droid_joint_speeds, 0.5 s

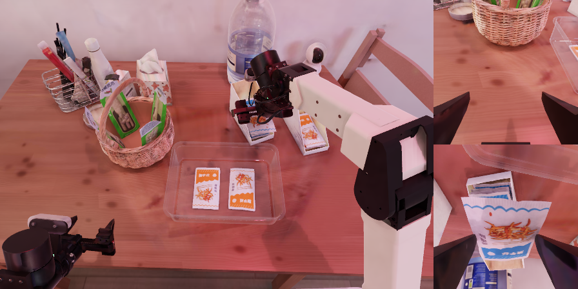R joints 21 119 104 -45 5 11, 490 -128 134, 47 8 -88, -17 99 0, 69. L joints -8 15 11 -27 1 -2, 216 271 91, 81 -14 -57, -13 -99 6, 88. Camera -20 0 696, 59 -2 -80, -3 -100 0

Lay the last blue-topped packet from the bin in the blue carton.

[-0.15, 0.48, 0.84, -0.32, -0.19, -0.34, 0.44, 0.00, 0.00, 0.00, 0.00, 0.00, 0.00, 0.00]
